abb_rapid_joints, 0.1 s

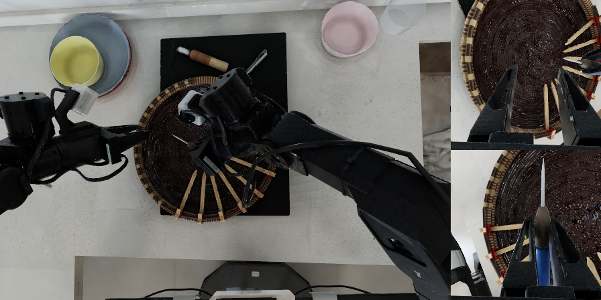R joints 44 125 -103 24 20 -3, 339 81 131, -3 69 -72, 73 -48 -49, 13. L joints -7 96 -62 11 -33 1, 375 191 156, 29 -63 -72, -36 -77 53, 35. Camera 297 -26 706, 6 9 -99, -6 -99 -10
T_ROB_R: MoveAbsJ [43.6,125.0,-103.0,24.1,19.7,-3.0], vmax, fine, tool0;
T_ROB_R: g_MoveTo 13.2;
T_ROB_L: MoveAbsJ [-6.9,95.5,-62.1,10.7,-33.3,0.9], vmax, fine, tool0;
T_ROB_L: g_MoveTo 35.4;

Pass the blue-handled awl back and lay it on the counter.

T_ROB_R: MoveAbsJ [40.5,121.9,-97.5,19.6,27.2,2.4], vmax, fine, tool0;
T_ROB_R: g_MoveTo 0.0;
T_ROB_L: MoveAbsJ [-7.4,91.0,-53.6,2.7,-36.2,-9.9], vmax, fine, tool0;
T_ROB_L: g_MoveTo 42.7;
